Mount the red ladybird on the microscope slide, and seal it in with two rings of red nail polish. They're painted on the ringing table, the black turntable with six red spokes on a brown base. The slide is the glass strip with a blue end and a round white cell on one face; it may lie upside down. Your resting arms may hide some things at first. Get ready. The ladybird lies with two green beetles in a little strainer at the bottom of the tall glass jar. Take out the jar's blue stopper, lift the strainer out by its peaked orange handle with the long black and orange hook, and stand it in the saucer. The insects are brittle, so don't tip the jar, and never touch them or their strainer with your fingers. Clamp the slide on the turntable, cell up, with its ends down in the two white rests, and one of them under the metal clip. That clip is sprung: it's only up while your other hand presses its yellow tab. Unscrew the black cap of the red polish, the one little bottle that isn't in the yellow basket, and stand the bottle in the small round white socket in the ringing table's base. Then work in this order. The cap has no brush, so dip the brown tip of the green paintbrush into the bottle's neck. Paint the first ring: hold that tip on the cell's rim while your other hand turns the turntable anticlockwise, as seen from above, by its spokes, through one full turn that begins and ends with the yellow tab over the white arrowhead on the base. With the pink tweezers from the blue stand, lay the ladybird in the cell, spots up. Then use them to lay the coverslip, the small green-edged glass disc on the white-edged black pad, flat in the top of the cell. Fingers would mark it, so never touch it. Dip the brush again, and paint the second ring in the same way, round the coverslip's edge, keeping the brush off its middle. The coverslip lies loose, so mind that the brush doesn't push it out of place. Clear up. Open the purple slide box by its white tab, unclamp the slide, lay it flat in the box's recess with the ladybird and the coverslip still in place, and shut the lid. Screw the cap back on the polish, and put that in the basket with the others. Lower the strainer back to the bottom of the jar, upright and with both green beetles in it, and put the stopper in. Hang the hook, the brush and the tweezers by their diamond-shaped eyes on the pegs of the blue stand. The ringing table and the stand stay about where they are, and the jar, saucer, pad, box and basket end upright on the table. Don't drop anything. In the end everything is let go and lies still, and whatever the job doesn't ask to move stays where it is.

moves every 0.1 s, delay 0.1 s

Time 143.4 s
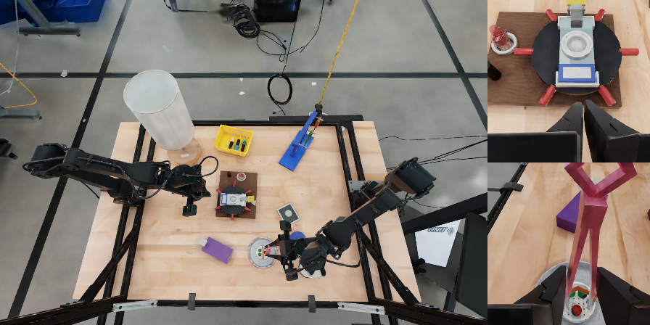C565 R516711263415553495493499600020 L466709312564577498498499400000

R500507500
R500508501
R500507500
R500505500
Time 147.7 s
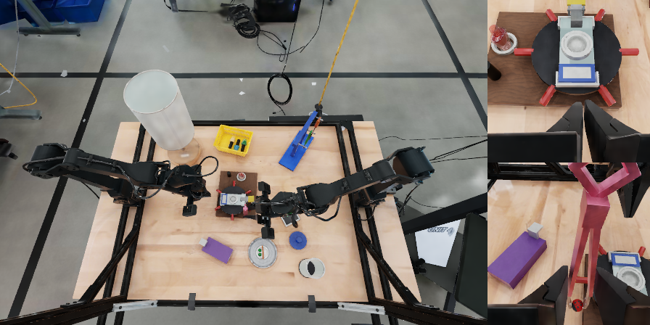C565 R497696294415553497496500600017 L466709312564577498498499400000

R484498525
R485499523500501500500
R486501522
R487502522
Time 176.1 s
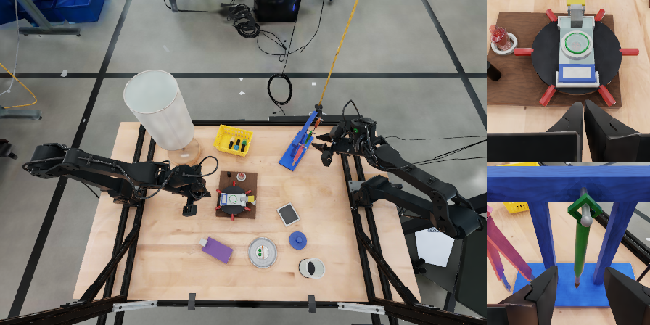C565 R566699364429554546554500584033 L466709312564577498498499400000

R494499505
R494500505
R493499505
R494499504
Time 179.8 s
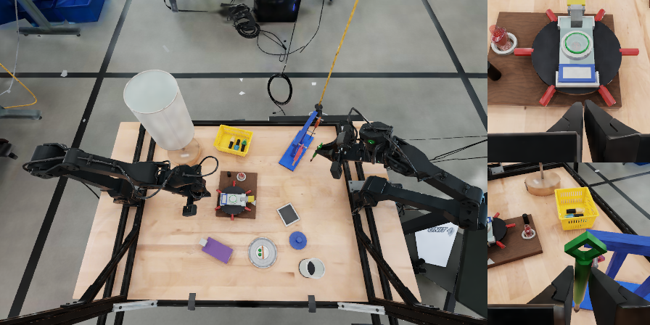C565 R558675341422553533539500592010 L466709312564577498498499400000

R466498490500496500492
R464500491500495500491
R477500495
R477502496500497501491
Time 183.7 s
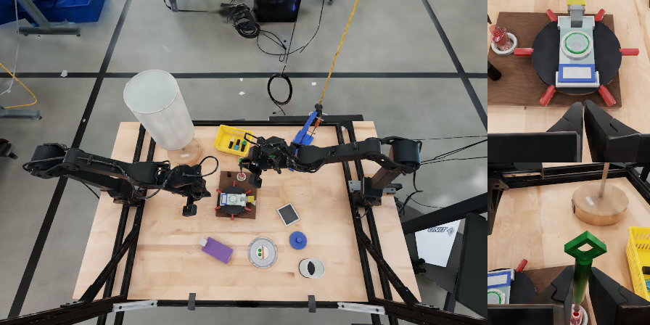C565 R494696338417554516519500598010 L466709312564577498498499400000

R500504500
R500503500
R501505499
R501506499
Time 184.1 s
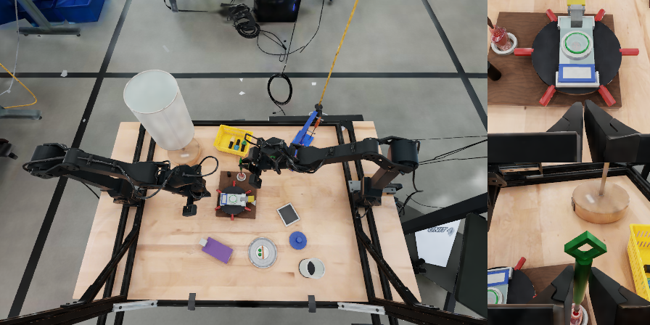C565 R494697338417554516519500598010 L466709312564577498498499400000

R500505500
R499505500
R500505500
R500503500
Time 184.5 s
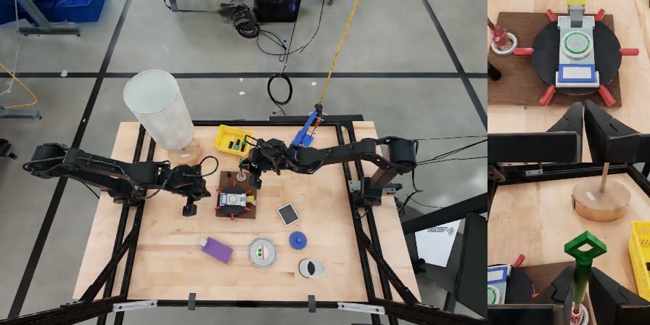C565 R494699338417554516519500598010 L466709312564577498498499400000

R501501500
hold
hold
hold
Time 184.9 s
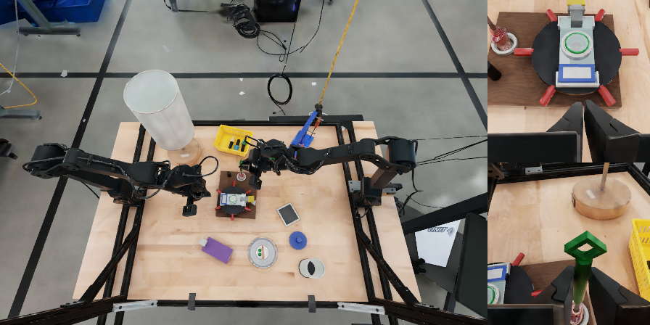C565 R494700338417554516519500598010 L466709312564577498498499400000

hold
R500500501
R500499501499500501491
R499491492
R497484481
R495483470
R495489467
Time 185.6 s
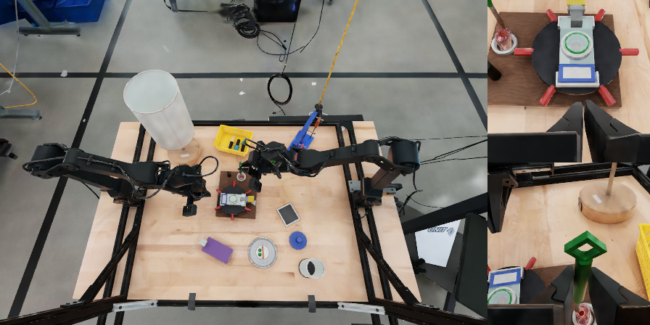C565 R493695331417553515518501598010 L466709312564577498498499400000

R495492466
R497494479
R497494483
R497496483
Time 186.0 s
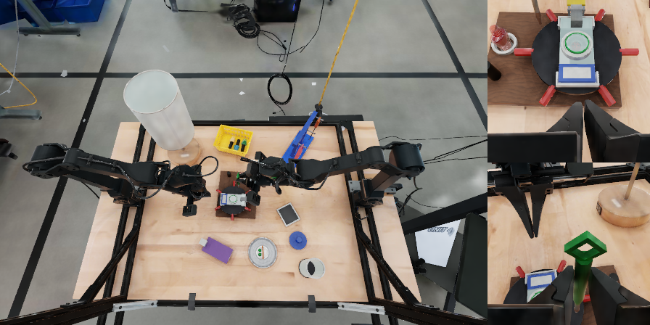C565 R492692321417553515519501598010 L466709312564577498498499400000

R496494481501500499491
R497497485
R498497488
R499498491
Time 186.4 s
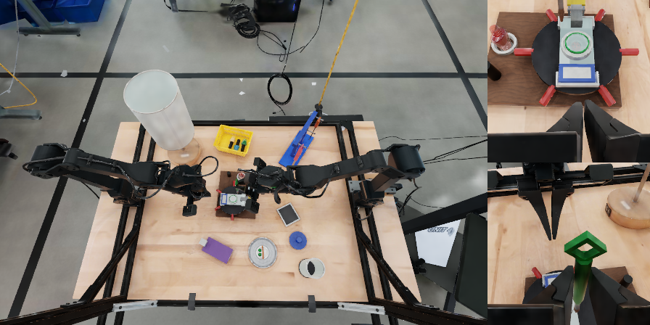C565 R491691314417554515518500598010 L466709312564577498498499400000

R499501494
R499503495
R499504497
R499505498
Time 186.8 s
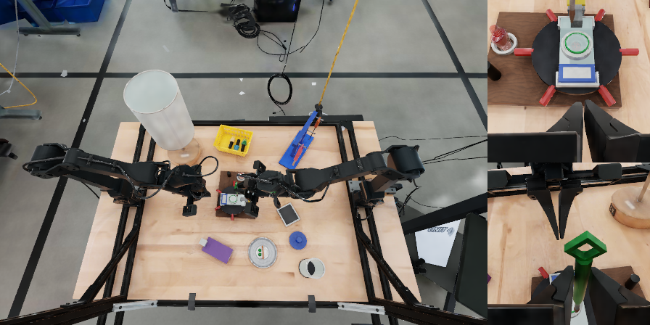C565 R490691312417554515518500598010 L466709312564577498498499400000

R499504497
R499504497
R499503498
hold
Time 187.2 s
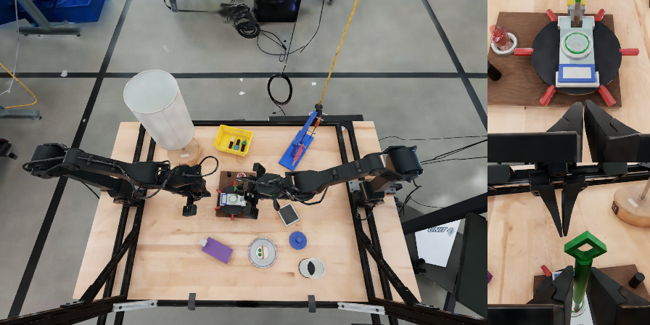C565 R490693311417554515518500598010 L466709312564577498498499400000

hold
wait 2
R500503500
R501504500
R501505500
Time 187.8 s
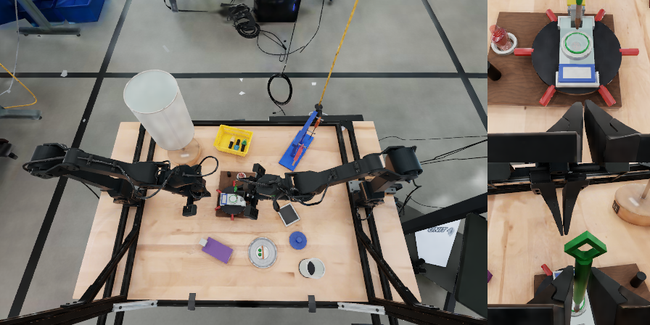C565 R490694311417554515518500598010 L466709312564577498498499400000

R500504500
R499504500
R500504500
hold
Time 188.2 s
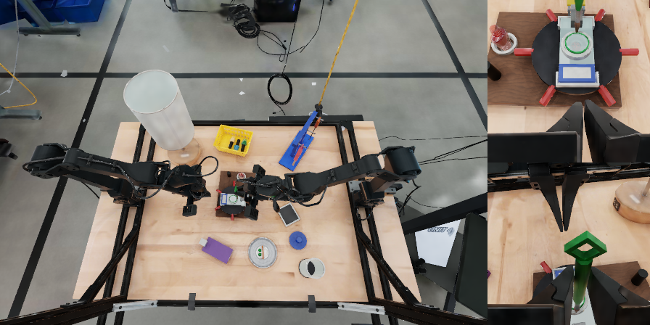C565 R490696311417554515518500598010 L466709312564577498498499400000

hold
hold
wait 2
R499499500 L512497508501505502500
R499498501 L524496516502511504500
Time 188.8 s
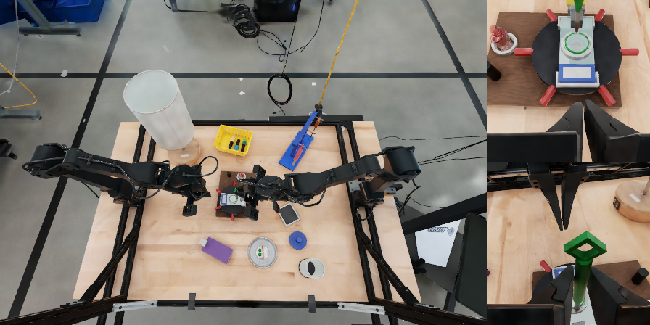C565 R490696311417554516518500598010 L469708314563578496494499400000

L519496513502509503500
L519501513501509503500
L525505517501510505500
L528504519502512504500
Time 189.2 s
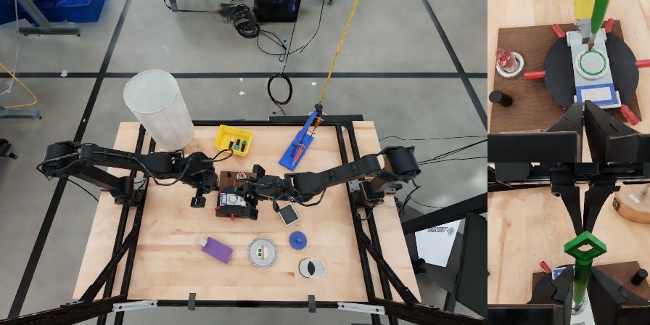C565 R490696311417554516518500598010 L477709320558581489482500402000

L526510517502512504500
L526515518501511504500
L526519518501511505500
L524521512502509504500
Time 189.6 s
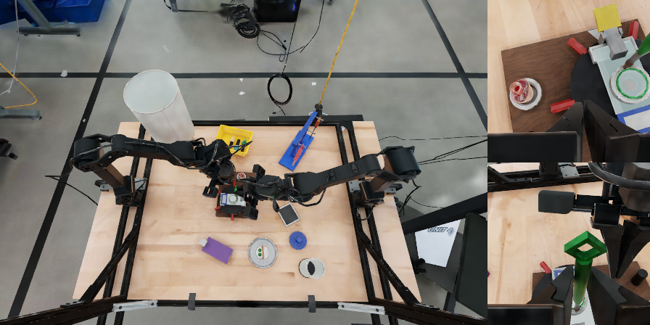C565 R490696311417554516518500598010 L488714327551584482467500406000

L523524507501507503500
L514522502500503501500
L506518500
L492511501500497500500
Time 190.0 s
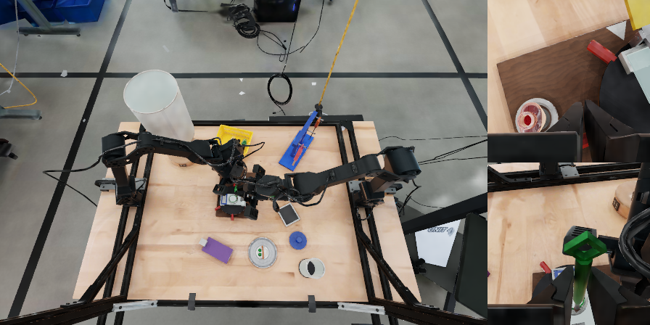C565 R490696311417554516518500598010 L493723328548585480461500408000

L483505503500495501500
L479501504500493501500
L479501502500493500500
L480501499500493500500
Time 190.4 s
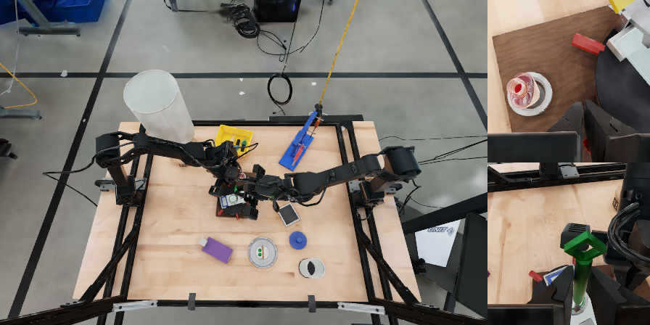C565 R490695311417554516518500598010 L486724329549586484468500405000

L480501497499493500500
L480501494499493500500
L481501492500493500500
L483501489500493500500
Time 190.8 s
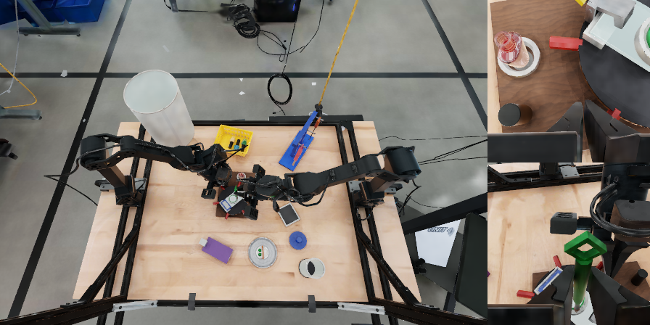C565 R490695311417554516518500598010 L478724326550586488477499403000

L484501488500493500500
L486500486499493500500
L487500485499493500500
L489500483499493500500
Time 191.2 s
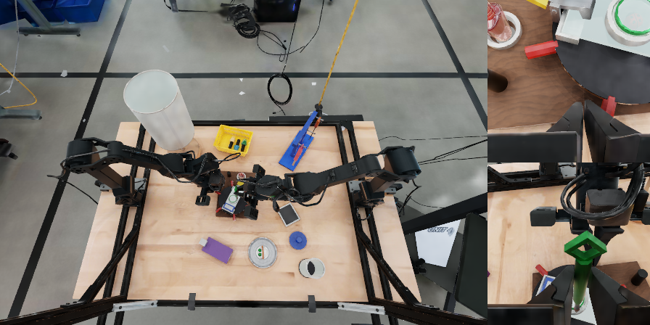C565 R490695311417554516518500598010 L472724321551586493487499401000

L491501482500493500500
L494500481500493500500
L495500481500493500500
L498500480499493500500
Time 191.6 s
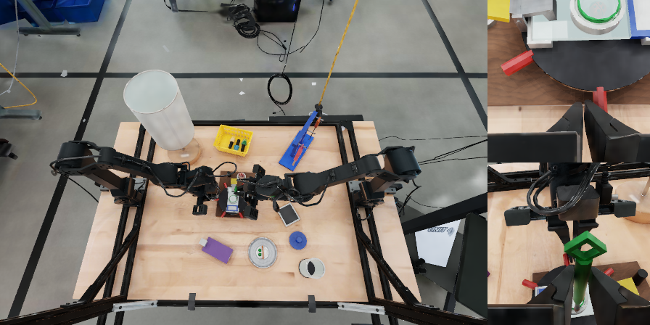C565 R490695311417554516518500598010 L470724313551586497496500400000

L500500480499493500500
L504499480500493499500
L506500481500493500500
L508500482499493500500
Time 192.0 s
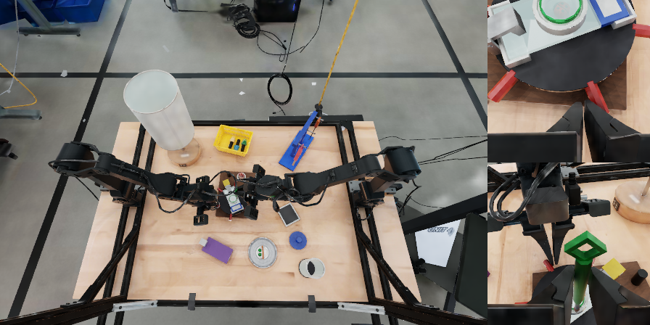C565 R490695311417554516518500598010 L471724305552586503505500400000

L509499483499493500500
L511499484500493500500
L514499485500494500500
L509500492500496500500
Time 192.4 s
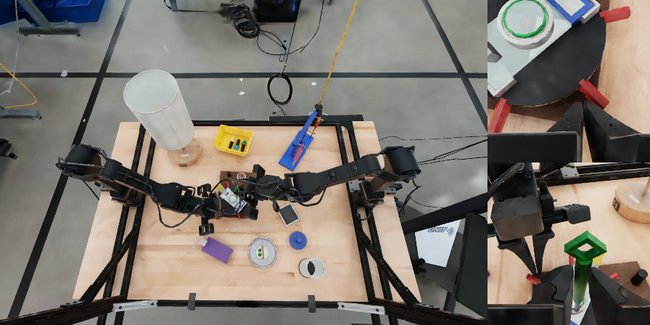C565 R490695311417554516518500598010 L475724298551586507515500401000

L508500494500496500500
L510500494500496500500
L511499493499496500500
L506500496
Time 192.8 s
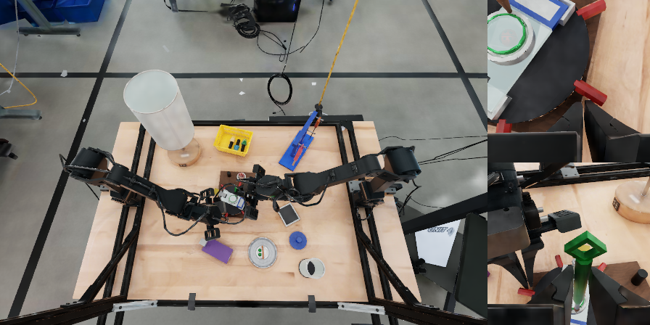C565 R490695311417554516518500598010 L479724296551586509520499402000

L505500497500498500500
L506500498
L506499499500498500500
L505500499500498500500
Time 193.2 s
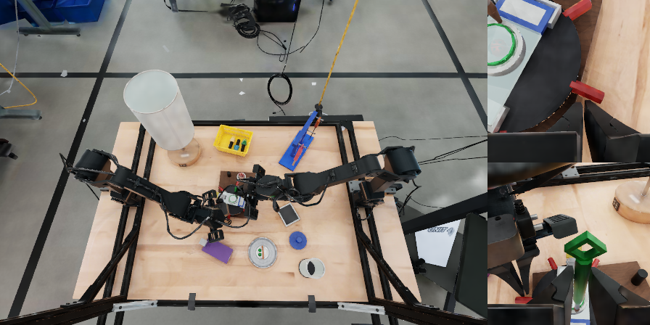C565 R490695311417554516518500598010 L481724295551586511522499402000

L505500499500498500500
L505500499500498500500
L505500499
L504499499500498500500
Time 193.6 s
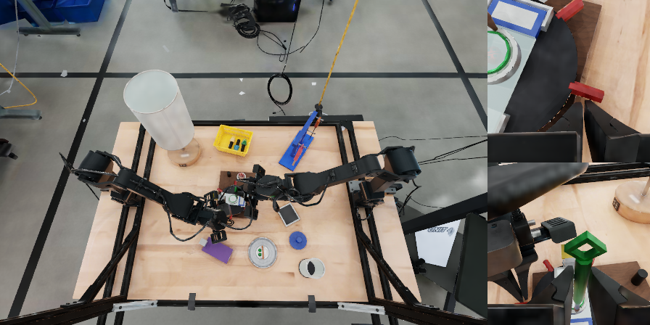C565 R490695311417554516518500598010 L483724294550586512524500403000

hold
hold
hold
hold
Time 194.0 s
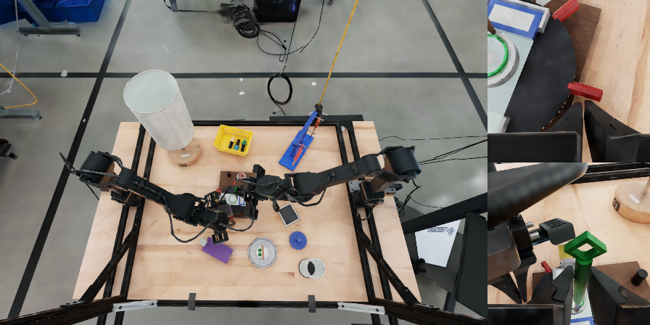C565 R490695311417554516518500598010 L483724294550586513526499403000

hold
L493489499
L486479498500501500500
L481470510500507500500
L480467522500511500500
L481480530501514500500
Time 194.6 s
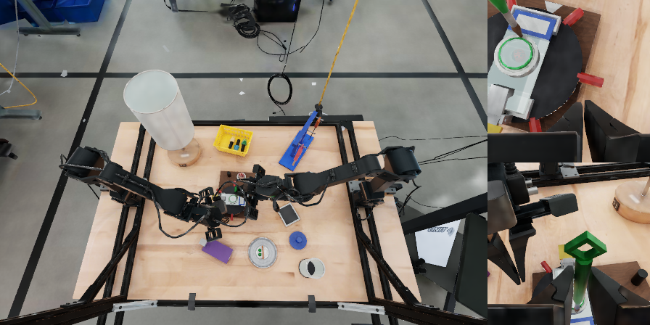C565 R490695311417554516518500598010 L476712300551586507516499401000

L482493532501514500500
L484499532501513500500
L494499532501513500500
L502500533501513500500
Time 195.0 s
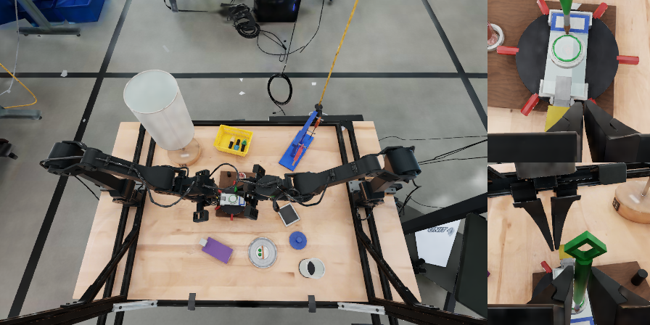C565 R490695311417554516518500598010 L472711311551586500500500400000

L506499534501513500500
L515498530501514500500
L523498527501514500500
L521499519501511499500
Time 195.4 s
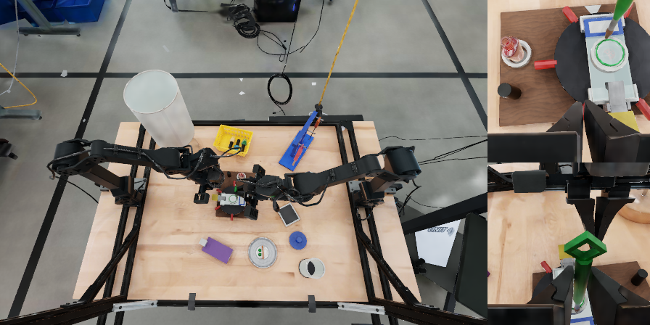C565 R490695311417554516518500598010 L477711324551586490481500402000

L523502513501510500500
L528505510500511500500
L530513508500511500500
L527522505500510500500
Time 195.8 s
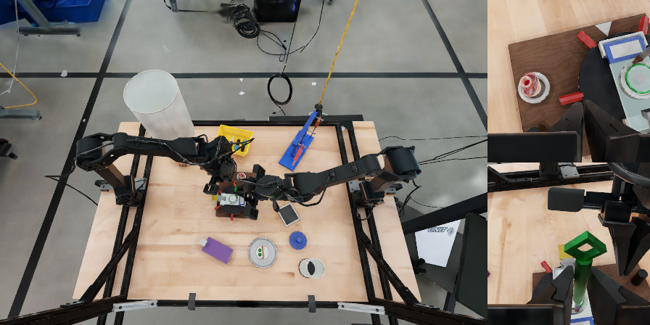C565 R490695311417554516518500598010 L487714328549586483467500406000

L519519502500507500500
L516517498500504499500
L515521496
L503516498500499500500
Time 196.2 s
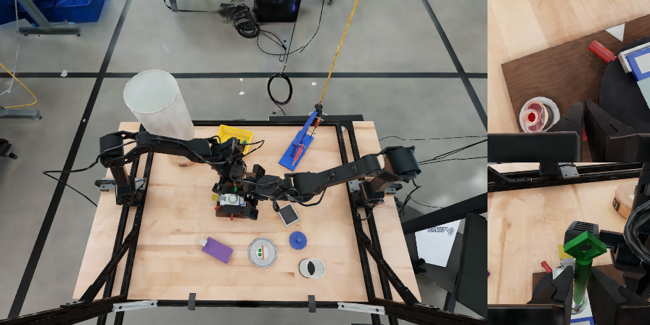C565 R490695311417554516518500598010 L494722328548585479460500408000

L489507503
L481502505500495500500
L480501504500493500500
L480500501500493500500
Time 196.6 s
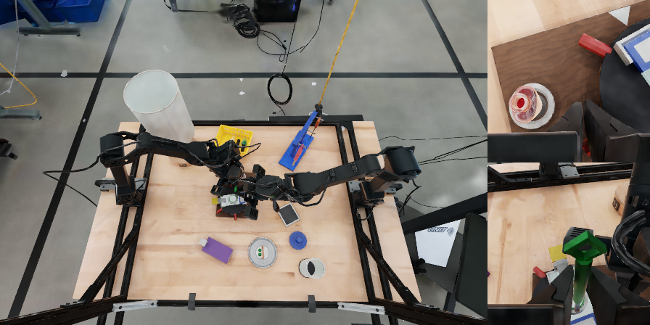C565 R490695311417554516518500598010 L489724329549586482466500406000

L480500499500494500500
L480501496500494500500
L481500494500493500500
L481500492500493500500
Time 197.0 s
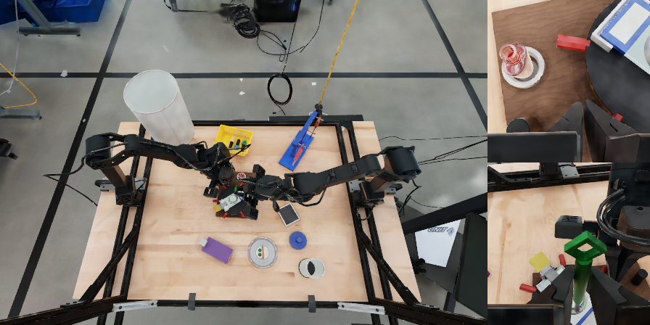C565 R490695311417554516518500598010 L481724328550586487474500403000

L482501491500493500500
L484500488499493500500
L485501487499493500500
L487500485500493499500
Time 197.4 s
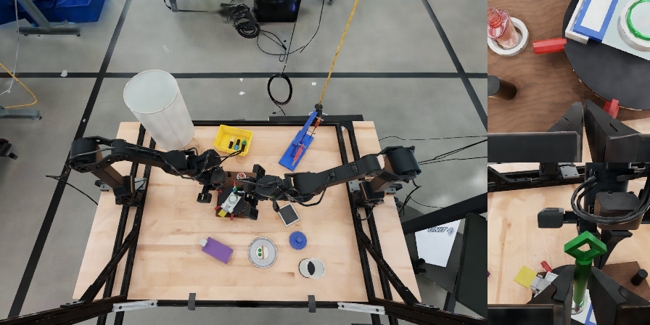C565 R490695311417554516518500598010 L474724323550586491484499401000

L489500484500494499500
L492500482500493500500
L493500481499493500500
L495500480499493500500
